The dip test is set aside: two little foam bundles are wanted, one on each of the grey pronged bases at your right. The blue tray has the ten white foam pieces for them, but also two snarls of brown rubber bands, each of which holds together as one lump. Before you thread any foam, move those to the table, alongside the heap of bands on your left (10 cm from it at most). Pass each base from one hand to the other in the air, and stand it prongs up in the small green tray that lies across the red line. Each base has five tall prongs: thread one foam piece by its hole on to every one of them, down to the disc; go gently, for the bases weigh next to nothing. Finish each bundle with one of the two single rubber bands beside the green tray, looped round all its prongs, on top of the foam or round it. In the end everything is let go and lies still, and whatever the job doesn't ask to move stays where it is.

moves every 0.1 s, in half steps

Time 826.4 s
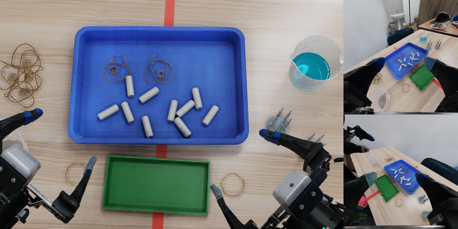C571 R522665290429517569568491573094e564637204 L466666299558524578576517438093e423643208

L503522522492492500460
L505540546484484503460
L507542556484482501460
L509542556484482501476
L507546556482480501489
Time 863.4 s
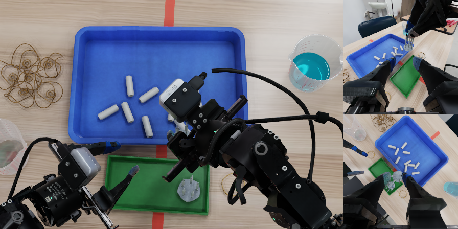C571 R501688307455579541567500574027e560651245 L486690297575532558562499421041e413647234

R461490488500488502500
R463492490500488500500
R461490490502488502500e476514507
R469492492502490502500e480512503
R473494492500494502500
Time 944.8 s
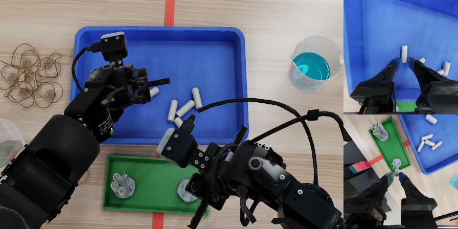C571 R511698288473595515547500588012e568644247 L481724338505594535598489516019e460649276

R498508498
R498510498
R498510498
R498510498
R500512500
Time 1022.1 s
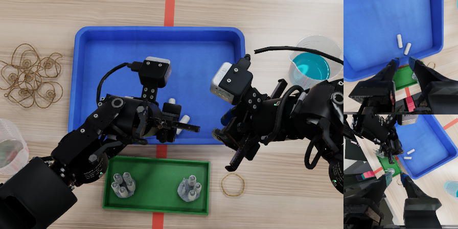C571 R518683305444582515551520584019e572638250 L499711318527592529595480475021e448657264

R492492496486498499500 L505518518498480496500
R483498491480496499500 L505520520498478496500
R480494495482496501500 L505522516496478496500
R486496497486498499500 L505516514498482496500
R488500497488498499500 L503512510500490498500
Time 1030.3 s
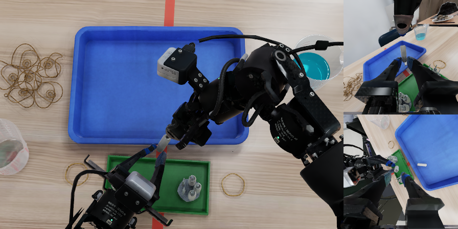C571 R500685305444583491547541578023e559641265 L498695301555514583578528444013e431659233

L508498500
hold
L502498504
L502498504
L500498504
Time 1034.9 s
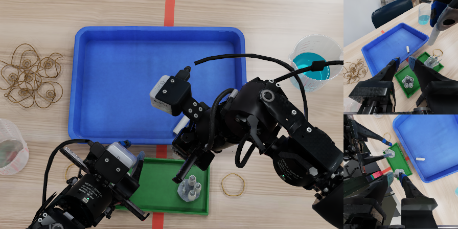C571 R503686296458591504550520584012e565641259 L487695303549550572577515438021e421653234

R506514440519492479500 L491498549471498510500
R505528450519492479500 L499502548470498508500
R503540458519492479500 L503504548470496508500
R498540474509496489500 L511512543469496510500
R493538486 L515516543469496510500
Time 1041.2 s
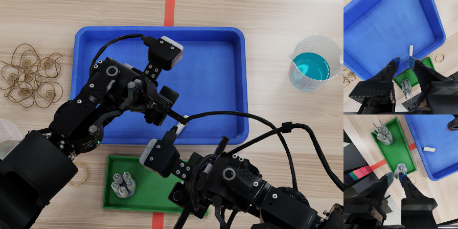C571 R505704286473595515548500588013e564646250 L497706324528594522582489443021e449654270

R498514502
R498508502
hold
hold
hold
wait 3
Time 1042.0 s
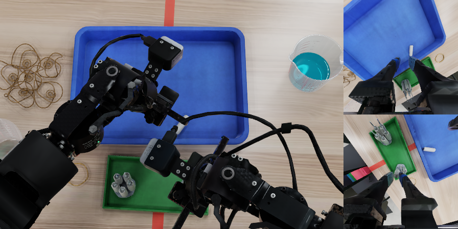C571 R505706287473595515548500588013e564647250 L497706324528594522582489443021e449654270

R500500500500498498514
R500500500500498498509
hold
hold
hold
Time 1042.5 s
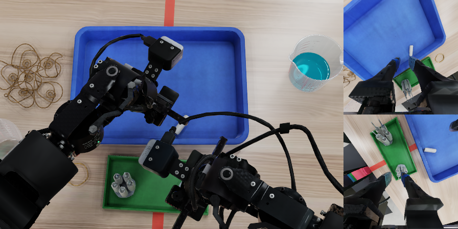C571 R504706286472595515547500588022e564647250 L497706324528594522582489443021e449654270

hold
R500484502
R500468502
R494464504516498505500
R498472508532498504500
R494480500534498506500 L523514491
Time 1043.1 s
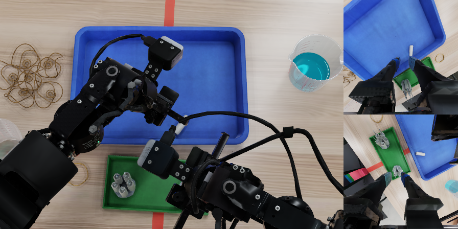C571 R504700289472593526546489588022e566645249 L497706324528594522582489443021e449654270

R490484495532496506500 L547530481
R494490494518498503500 L539522484
R492492494516498503500 L525538486e518496507
R488486505530496504500 L526552496e529492510
R484488499532494506500e498510460 L514554497
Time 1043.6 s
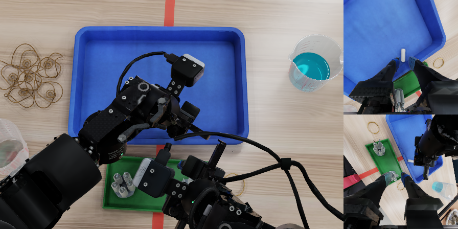C571 R502696290468582548544468584022e568645244 L506715321528594521581488443021e456653271

R484490499532496506500e493514456 L510538501
R484492501532498506500 L498520506
R480492503532496506500 L496506502
R480498501530496504500 L500498504
R480498501532496506500e482516467 L500498504
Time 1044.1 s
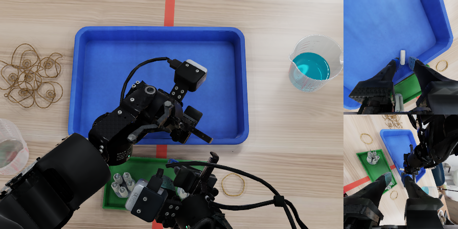C571 R497693292462559571542442570022e566648236 L507720321528594520582488443021e459652271

R480498501532496506500e480518463 L500496504
R484500503530498504500 L500496504e493492510
R482496507532498504500 Le493492512
R482498505534496504500 L494500506
R482502501530496504500e468518468 L494502502
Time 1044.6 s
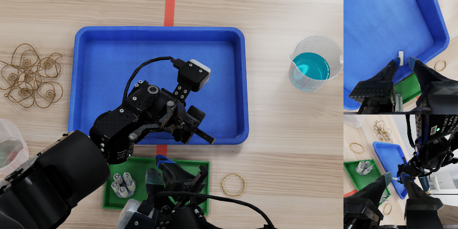C571 R492691294457532584542425550022e560652231 L508719320529594520581488442021e459652273

R486504501524498503500e468518464
R492502502518500503500
R492500504522498503500
R490498505524498505500
R488500505522498503500e465514478
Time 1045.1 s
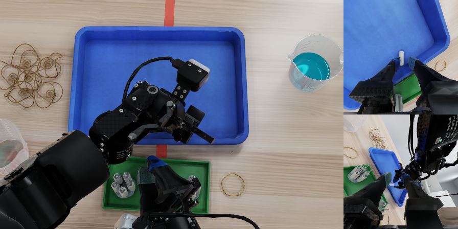C571 R489691295455513588544417535022e554656227 L508719321528594521581488442021e459651273

R492498504514498501500e475510480
R502504500 Le494494508
R504502498 Le494494508
L496500502
hold
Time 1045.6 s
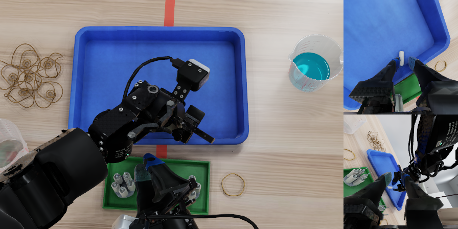C571 R488691296454509588544416532022e551657225 L508719321528594521581488442021e458651274

hold
hold
hold
hold
hold
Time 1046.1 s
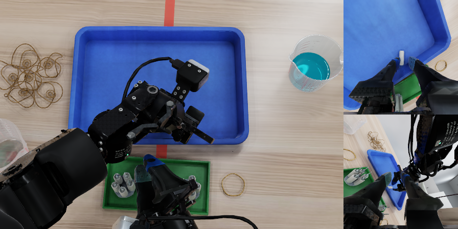C571 R488691295454509588544416532022e551657225 L508720320528594520581488443021e458651274

hold
hold
L500502506
L501504512
L499508514498496500500
L505506510
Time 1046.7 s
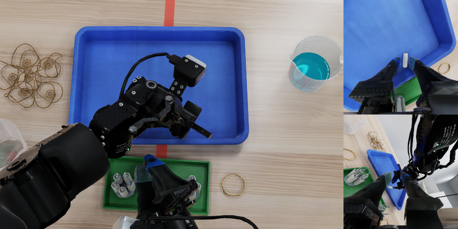C571 R488691295454509588544416532022e551657225 L507720323527594522582489444021e460649275

L502506506
L502510504
L506514500
L506514498
L504516498
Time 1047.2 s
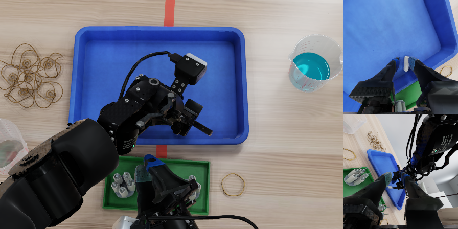C571 R488691295454509588544416532022e551657225 L507722325528594522582489444021e464648276

L502514496
L498510496
L496506498
L498506498
L498506498
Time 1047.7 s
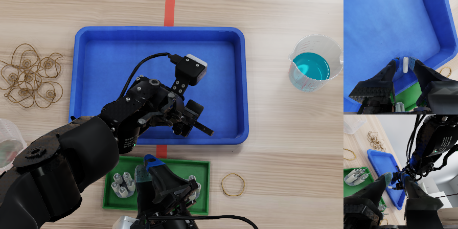C571 R488691295454509588544416532022e551657225 L508723325529593522582487444021e465646277

L498504498
L498504498
L498504498
hold
hold
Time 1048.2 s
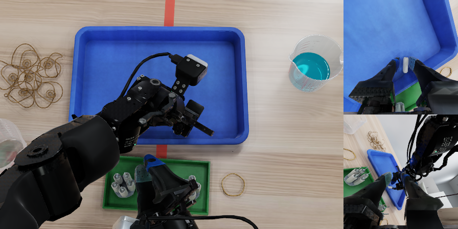C571 R488691295454509588544416532022e551657225 L508723325529593522582487444021e465646278

hold
L500502500500498500488
L500502500500498500488
L498502502500500502494
hold
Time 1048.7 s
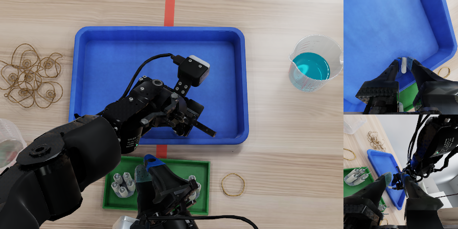C571 R488691295454509588544416532022e551657225 L509723324529593521582487444012e465646278

hold
hold
R502498492 L496480500
R505496482 L492462496
R502500494 L504454492497492486500
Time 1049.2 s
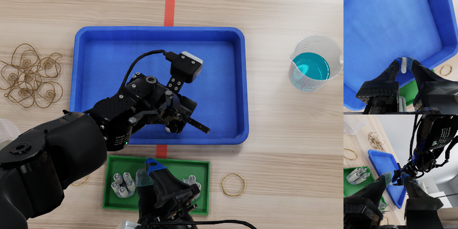C571 R489690293454509588544416532022e552656224 L505720325527594522584489447012e458647278

R497504512e479506483 L515454487492486472500
R497504514e475506478 L507462484486480471500e451522479
R498502506 L499464482486478473500e454522473
R496504498 L501464480488478469500
R496502498 L497464480488480471500
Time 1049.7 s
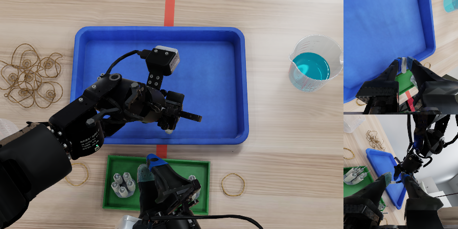C571 R489691295455509589544416531022e549657221 L503711322542588520588466466011e445650274

R496502500e483502481 L495468478488480471500
R496502500e481502477 L495468478488478471500
L493470478488478473500
L491468481490478473500
L491468479490478471500e482526443
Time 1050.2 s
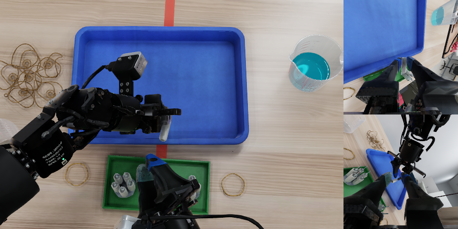C571 R489691296455509589545416531022e547657219 L499705317556580521582444490011e436654265

Re483500481 L489472477488478471500e492528436
Re481500479 L491472477488478471500
L491470479490478471500
L485470481490478473500
L483474479490478473500e506516438
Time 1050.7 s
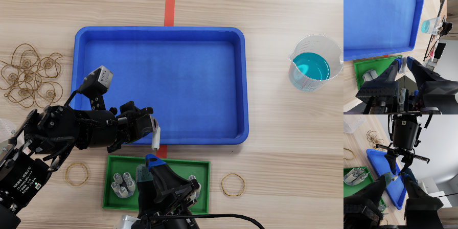C571 R489691296455509589544416531022e545657217 L493701312568569526568428513011e432658251

L485474483492478474500e518518439
Re481500481 L495476482493482476500
Re481498481 L499476486495488480500
L502480494497492486500
L502484496499494488500e530510474
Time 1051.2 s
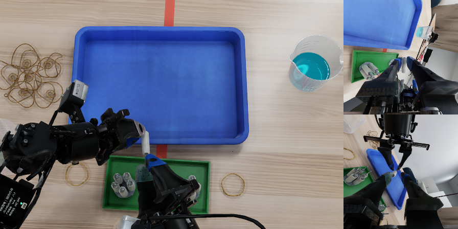C571 R489691295455509589544416531022e543657215 L489698309572562532556421526011e434660241

L500484494499492488500e538512470
L502482492497490484500
Re485498487 L500480492497490484500
Re483498485 L500482494497490486500
L504484496499496490500e527506484
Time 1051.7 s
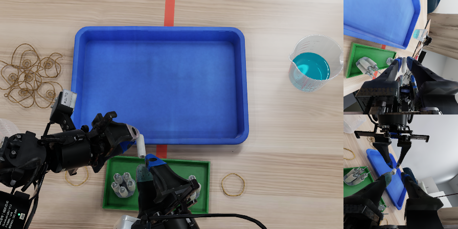C571 R489691296455509589544416531022e541657214 L487696307574557535547418534011e438661236

L506488500502500494500e526506492
L508486504504498494500
L508488502
L508490502
L508490502
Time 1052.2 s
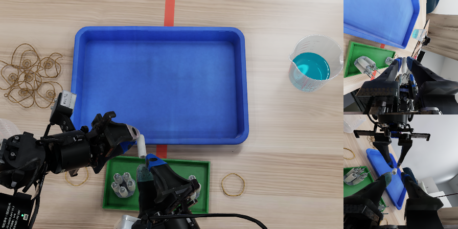C571 R489691296455509589544416531022e541657213 L488696307575556535546418534011e441662235

L506492502
L504494502
hold
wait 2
R498504504498504498500
R496510506496506498500
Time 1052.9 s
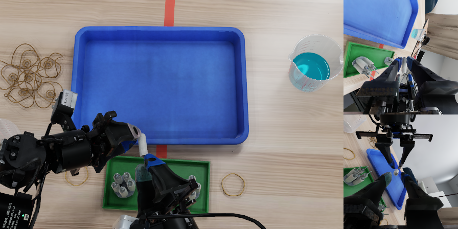C571 R489691296455510589544416531022e540657213 L488695307575555536545417533011e441662235

R498508506498506500500
R501504510
R499502516
R499500520
R501500520
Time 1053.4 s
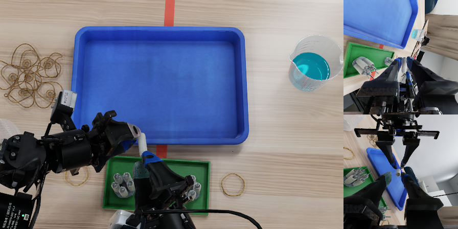C571 R488693297457511589544416532022e538658214 L488695307575555536545417533011e441662235

R501498514
R500496508
R500498504
R500498506
R500496506
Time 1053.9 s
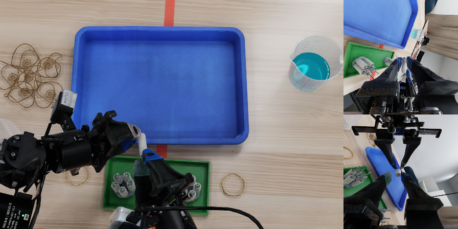C571 R488693298457511590544416532022e538658215 L488695307575555536545417533011e441662235

R502496506
R500496504
R500498502
hold
R500498502500500500487
R500498502500500500487
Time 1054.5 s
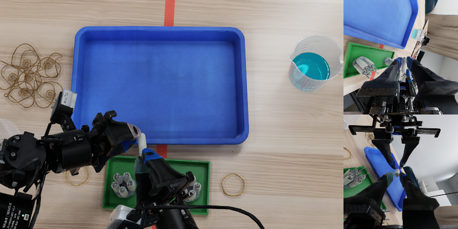C571 R488693299457511590544416531015e538658216 L488695307575555536545417533011e441662235

R500500500500500500494
hold
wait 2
R500500500498500500505
hold
hold
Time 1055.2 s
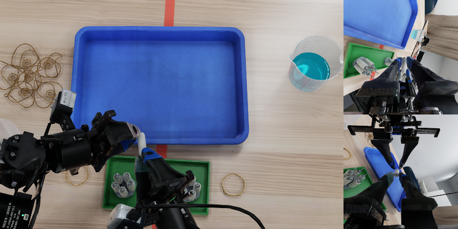C571 R488693299457511590545416531012e538658216 L488695307575555536545417533011e441662235

hold
hold
L500500498500502500509
L500500498500502500509
L498502502500500502506
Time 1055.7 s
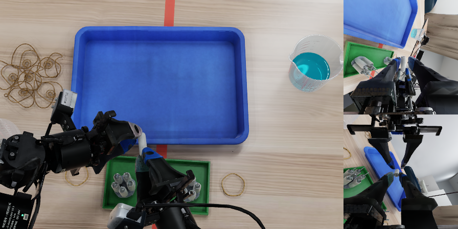C571 R488693299458511590545416532012e538658216 L488695307576554536544417533019e441662235

L496504502
L496504500
hold
R501496488 L488494497
R505494476 L477486491
R506496474486500497500 L473486488506512508500
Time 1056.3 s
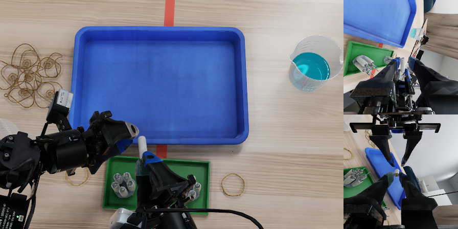C571 R489692297458513590545417533012e539657213 L486693306576555535546417531020e440662234

R507498478472502496500 L473492486513524515500e490498503
R509490485468504496500 L471496488517530519500e491498509
R513490487466504498500 L472496494517528517500
R517488491468504498500 L474502494517528517500
R517490491468504496500 L472510494517528519500
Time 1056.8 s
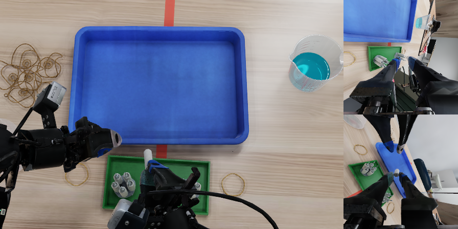C571 R491691293461541582544430556012e542654208 L480693302575562524562422506020e435660236

R518490493468504496500 L475516491515530517500
R520490495468504496500 L473520492513530519500
R520490497468504496500 L475522491513530519500
R518490499468504498500 L476522493515530519500
R518488503468504498500 L476522493515530519500
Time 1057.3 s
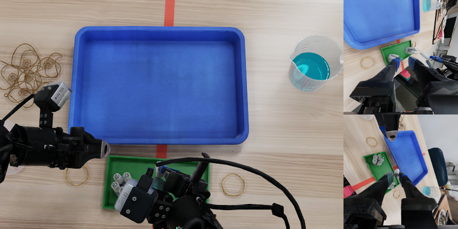C571 R496691290464568564543451576012e540655209 L474697300570570513571434477020e429658240

R520488507470506496500 L478522493513530519500e465482518
R518488507470506498500 L478524493513530519500e465480518
R518490507468506498500e483522547 L476524493515530519500
R523492509470506496500e512522563 L478524493515530517500
R525496509472502494500 L480524495515530517500
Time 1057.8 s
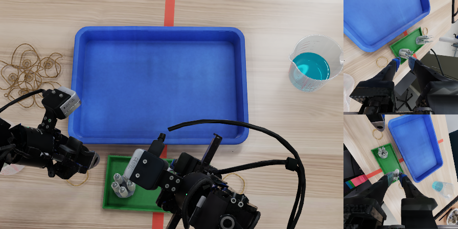C571 R500690289468585541545475586012e536659219 L469703298560580505570450449020e423655243

R522502507470502494500 L480524495515528519500
R520506507468504494500e543506582 L480524495515528519500
R514510507468504496500e605484608 L480524495515530517500e483486513
R520520505465504490500 L480524497515530517500e481484515
R518532507481502491500 L478526495513530519500
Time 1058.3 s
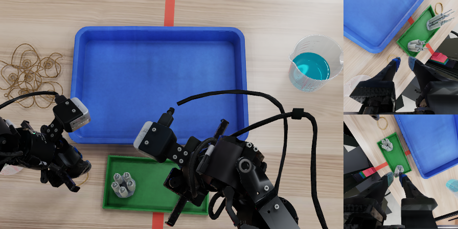C571 R503691289471594517547499588012e549658239 L465708297549587503561468428020e420653246

R508538507496500494500 L482524495513530519500
R504528498e525486511 L482524495515530517500
R504512496e529484516 L482524495515530517500e481482513
R508502504 L486516497507516512500e477478517
R502500504 L484514499507514512500
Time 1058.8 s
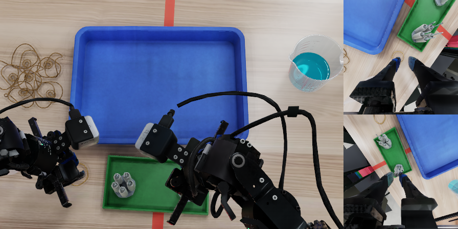C571 R504696290473595514547500588012e554656243 L461714295538593502545484412020e417650248

L484516501511518511500
Re521484517 L488516497509518509500
Re525482520 L492510496504510506500e487484515
R506502504 L492508498504510508500e483480519
L486510501507514512500
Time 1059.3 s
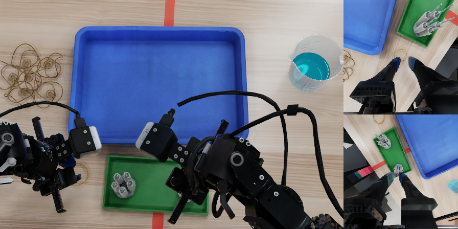C571 R504696290473595515547500588012e556654245 L459717295531595505534493406020e415647251

L488512499509514509500
Re519484517 L490512499506514508500
Re519484517 L492508498502508506500e493490510
R504500502 L496504498e493490510
L494500502
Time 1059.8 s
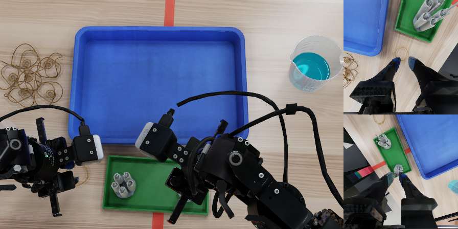C571 R504696290473595514547500588012e558652247 L458719295526596506525499403020e414646253

L496500502
hold
hold
hold
hold
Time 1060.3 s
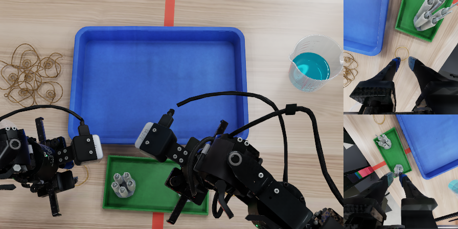C571 R504696290473595514547500588012e559652247 L457719295526596506526499403020e414646253

hold
hold
R502500502
R504500504
R504504502
R502508502e510490507
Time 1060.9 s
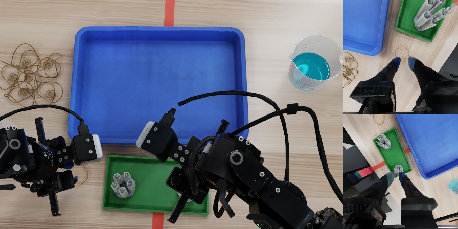C571 R504696290473595514547500588012e559651247 L457719295526596506526500403020e414646253

R502508500e510490507
R504504500
hold
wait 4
R500504500
R500506500
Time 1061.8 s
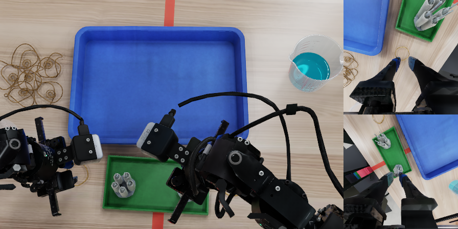C571 R504697290473595514547500588012e560650248 L457719295526596506526500403020e414646253

R500508500e508492507
R500508500e508490507
R504508500
R502508500
R500508500
